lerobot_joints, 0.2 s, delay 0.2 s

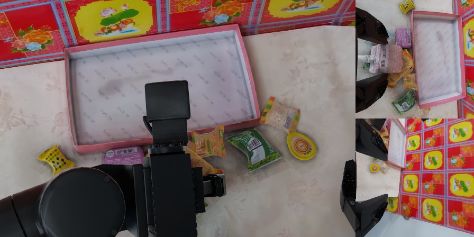R joints 44 -9 -6 -148 -10 25 3, 374 -227 160, 95 13 -28, 14 -99 0, 82. L joints -56 33 -81 -107 122 20 78, 408 31 25, 34 -3 -94, -9 -100 0, 71. Camera 171 57 790, 41 -7 -91, -16 -99 0
{"right_j1.pos": 44.5, "right_j2.pos": -9.2, "right_j3.pos": -5.8, "right_j4.pos": -148.2, "right_j5.pos": -10.2, "right_j6.pos": 24.7, "right_j7.pos": 2.8, "right_grip.pos": 100, "left_j1.pos": -56.3, "left_j2.pos": 33.2, "left_j3.pos": -81.4, "left_j4.pos": -106.7, "left_j5.pos": 121.7, "left_j6.pos": 19.8, "left_j7.pos": 77.7, "left_grip.pos": 87}

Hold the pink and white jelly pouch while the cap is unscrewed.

{"right_j1.pos": 43.5, "right_j2.pos": -7.0, "right_j3.pos": -5.7, "right_j4.pos": -150.6, "right_j5.pos": -14.7, "right_j6.pos": 30.1, "right_j7.pos": 2.6, "right_grip.pos": 100, "left_j1.pos": -56.9, "left_j2.pos": 33.4, "left_j3.pos": -80.9, "left_j4.pos": -107.8, "left_j5.pos": 123.0, "left_j6.pos": 19.6, "left_j7.pos": 79.1, "left_grip.pos": 66}
